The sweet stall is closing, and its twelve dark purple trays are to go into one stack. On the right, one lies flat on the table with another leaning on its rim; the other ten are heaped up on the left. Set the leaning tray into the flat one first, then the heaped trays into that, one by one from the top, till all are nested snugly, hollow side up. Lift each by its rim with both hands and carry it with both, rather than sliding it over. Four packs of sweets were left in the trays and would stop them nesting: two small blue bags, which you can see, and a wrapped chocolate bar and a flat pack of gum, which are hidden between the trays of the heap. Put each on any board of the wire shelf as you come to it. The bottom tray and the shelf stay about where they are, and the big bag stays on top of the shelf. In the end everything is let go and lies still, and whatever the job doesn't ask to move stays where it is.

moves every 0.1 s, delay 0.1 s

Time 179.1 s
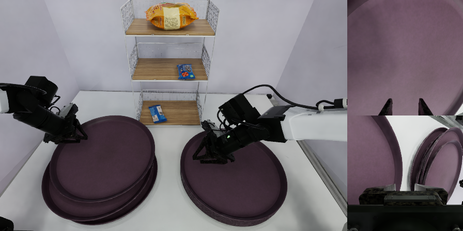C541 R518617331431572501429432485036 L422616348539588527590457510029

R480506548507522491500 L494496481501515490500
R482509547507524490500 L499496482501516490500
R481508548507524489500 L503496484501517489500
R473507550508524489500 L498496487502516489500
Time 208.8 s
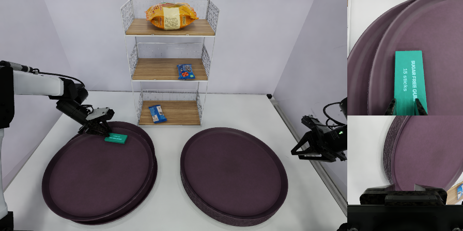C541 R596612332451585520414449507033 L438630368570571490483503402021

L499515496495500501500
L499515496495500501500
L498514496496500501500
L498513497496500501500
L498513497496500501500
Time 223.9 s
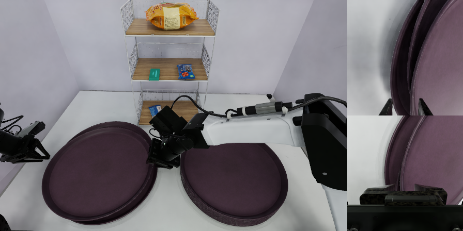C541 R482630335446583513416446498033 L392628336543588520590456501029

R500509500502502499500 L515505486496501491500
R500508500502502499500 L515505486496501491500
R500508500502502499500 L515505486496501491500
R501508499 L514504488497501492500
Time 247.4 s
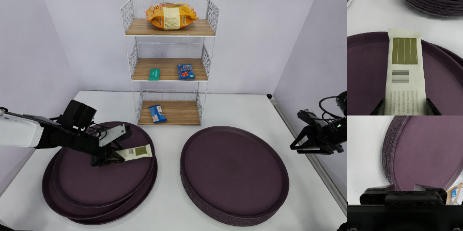C541 R596610336448584516415448498033 L459625341564574522530502405043

L533478535504489491490
L533477537504488491490
L539477542505486491490
L534479534505490491490
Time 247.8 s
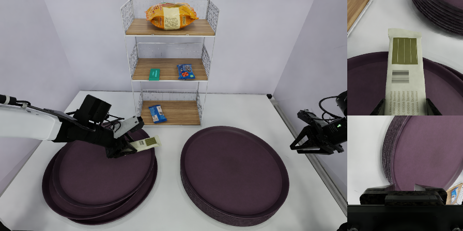C541 R596610336448584516415448498033 L467625349561573529541502409043

L533480535505488491490
L533480538505487490490
L539479543506485490490
L534479534506489490490
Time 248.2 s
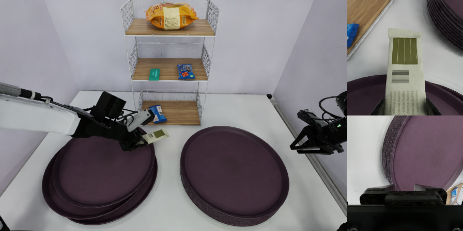C541 R596610336448584516415448498033 L475625358557573537552503414043

L533480535506487490490
L532481538505486490490
L537482545506483490490
L532482536506487490490
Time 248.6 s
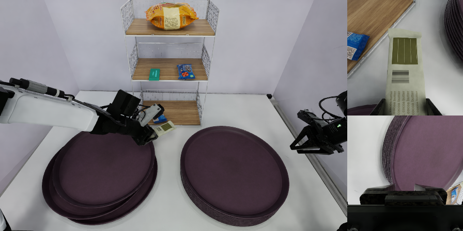C541 R596610336448584516415448498033 L483626367552572545562504422043

L530483535506486490490
L530484536506485490490
L533483541506484490490
L534487542506482490490
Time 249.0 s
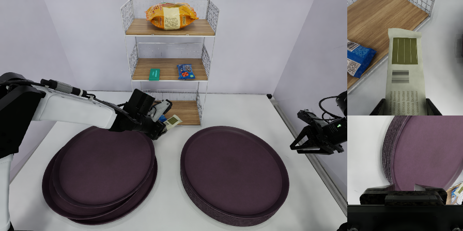C541 R596610336448584516415448498033 L491628376546570554573505431043

L532491541505481490490
L523489531504485491490
L519491528504486492490
L517492526503486493490
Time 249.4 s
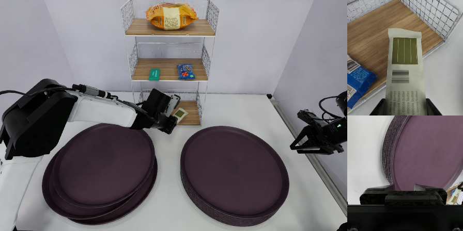C541 R596610336448584516415448498033 L499630386539567563583505444043

L521490529504485492490
L522493528504485492490
L517495523503486493490
L514495521503487493490
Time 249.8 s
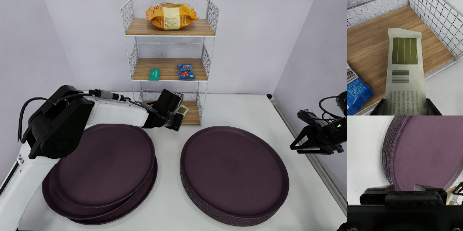C541 R596610336448584516415448498033 L504632393531564570590504456043

L512495521503487493490
L512495521503487493490
L511497519503488494490
L510500516503489494490
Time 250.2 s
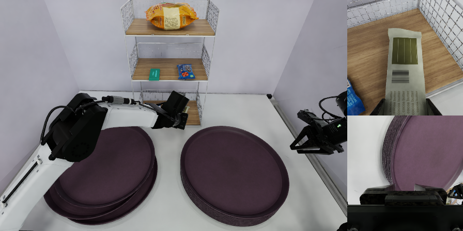C541 R596610336448584516415448498033 L507635399523563574594504467043

L507501513502491495490
L506499511502494495490
L505496509502496495490
L505493509503497494490
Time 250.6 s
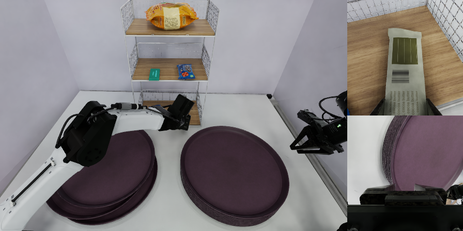C541 R596610336448584516415448498033 L509640401517563576597504475043

L506492509503498494490
L507492510503499494490
L507492510503499494490
L506492508503500494490
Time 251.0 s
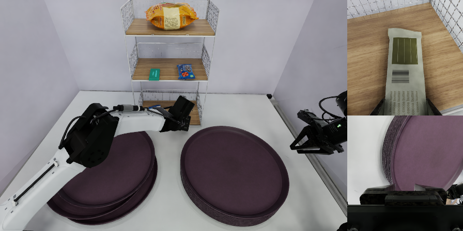C541 R596610336448584516415448498033 L509642402516562576597504477043

L505492507502500495490
L504492506502500495490
L504492506502500495490
L504492506502500495490
L504492506502500495490
L505492505502500495490
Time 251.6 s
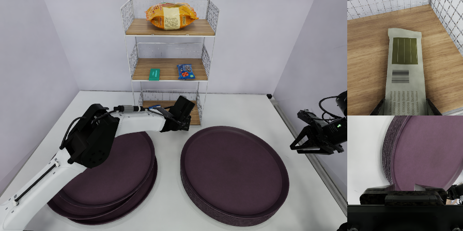C541 R596610336448584516415448498033 L509642402516562577597503477043

L506493504502501495490
L506493503502501496490
L505493503502501497490
L503495502
